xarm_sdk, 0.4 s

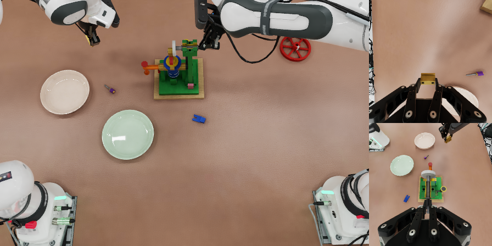R 487 -48 239, -3 38 -92, 100 1 -3, 12. L 614 386 125, 11 27 -96, -88 -42 -22, 44. Camera -66 13 1039, 33 1 -94, -2 -100 -2
right.set_servo_cartesian([486.7, -48.0, 238.7, -178.3, -22.3, 90.2])
right.set_gripper_position(112)
left.set_servo_cartesian([614.1, 386.2, 125.3, -167.0, 11.4, -62.2])
left.set_gripper_position(425)

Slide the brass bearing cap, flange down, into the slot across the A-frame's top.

right.set_servo_cartesian([486.9, -48.0, 238.6, -178.4, -22.3, 90.2])
right.set_gripper_position(2)
left.set_servo_cartesian([621.2, 298.6, 155.5, -171.9, 0.1, -25.1])
left.set_gripper_position(41)
